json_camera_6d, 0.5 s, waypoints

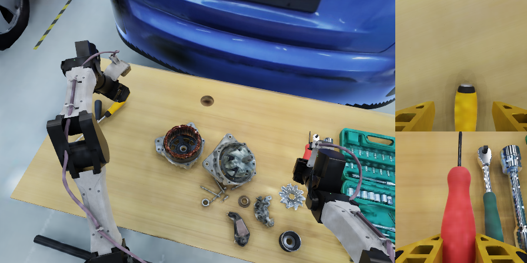R 334 101 801, 20 -25 95, 96 23 -14, 21. L -283 -145 938, 19 9 98, 85 49 -21, 49. Camera 824, 0 -48 -88
{"right": {"position": [0.334, 0.101, 0.801], "rotation": [0.186, -0.938, -0.292, 0.962, 0.235, -0.142], "gripper": 0.021}, "left": {"position": [-0.283, -0.145, 0.938], "rotation": [0.494, -0.869, -0.020, 0.847, 0.487, -0.212], "gripper": 0.049}}

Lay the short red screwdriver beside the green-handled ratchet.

{"right": {"position": [0.329, 0.110, 0.815], "rotation": [0.195, -0.940, -0.281, 0.963, 0.238, -0.126], "gripper": 0.000}, "left": {"position": [-0.286, -0.138, 0.951], "rotation": [0.500, -0.866, -0.026, 0.844, 0.494, -0.208], "gripper": 0.048}}
